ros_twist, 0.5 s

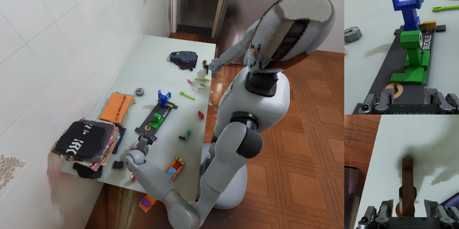R 297 -743 39, 36 -70 -62, 89 45 1, 46. L 467 122 90, 22 -82 -53, -97 -12 -21, 45. Camera 134 540 1041, 21 -53 -82, -93 -38 0

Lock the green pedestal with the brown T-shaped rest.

right_twist: {linear: {x: 0.001, y: -0.002, z: -0.002}, angular: {x: 0.00, y: -0.01, z: -0.01}}
right_gripper: {position: 0.000}
left_twist: {linear: {x: -0.014, y: 0.074, z: 0.011}, angular: {x: -0.03, y: -0.20, z: 0.07}}
left_gripper: {position: 0.062}
